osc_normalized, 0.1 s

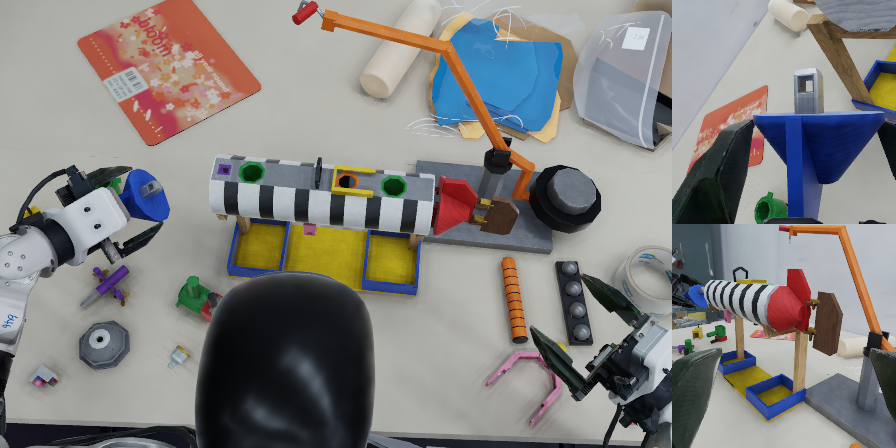R 208 -258 191, 68 70 21, 71 -70 0, 81. L 338 211 179, 72 -59 -36, -68 -50 -54, 68. Camera -101 -28 893, 50 1 -87, 3 -100 0

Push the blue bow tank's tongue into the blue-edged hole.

[0.000, 0.000, 0.000, 0.000, 0.000, 0.000, -1.00, 0.012, -0.037, 0.011, 0.068, 0.034, -0.081, -0.51]
